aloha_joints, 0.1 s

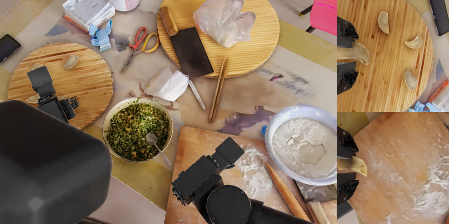R joints -43 -60 92 -137 -127 -26 -80, 234 -171 95, 8 -6 -100, -54 -84 1, 24. L joints 10 19 -9 -114 67 29 71, 395 288 60, 46 35 -81, 64 -76 3, 24. Camera 52 -149 995, 40 11 -91, 28 -96 0
[0.168, 0.327, -0.153, -1.996, 1.164, 0.515, 1.238, 0.29, -0.757, -1.046, 1.599, -2.396, -2.218, -0.461, -1.399, 0.29]

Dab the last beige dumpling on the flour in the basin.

[0.148, 0.306, -0.168, -1.940, 1.130, 0.486, 1.230, 0.27, -0.773, -0.989, 1.689, -2.366, -2.187, -0.498, -1.373, 0.26]
